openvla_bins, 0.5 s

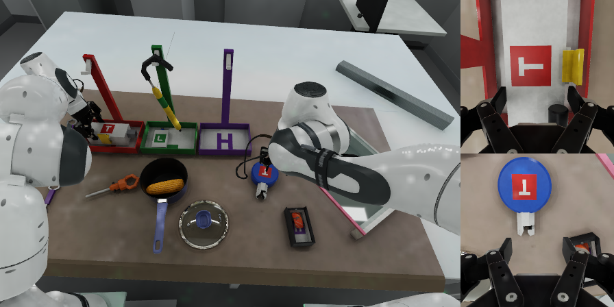R 156 57 804, -6 57 82, 98 20 -7, 65. L -543 -92 997, 16 57 81, -2 82 -57, 85. Camera 851, 5 -57 -82

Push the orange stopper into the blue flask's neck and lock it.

128 128 128 128 128 128 191 122 108 97 128 128 128 246
